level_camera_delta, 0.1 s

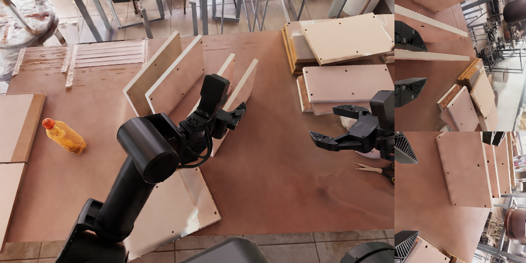R 306 680 345, -54 60 59, 74 1 67, 103. L 64 632 384, 45 57 69, 85 -2 -53, 46. Camera 871, -5 90 43, 100 6 0

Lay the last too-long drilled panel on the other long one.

L501496539497498505499
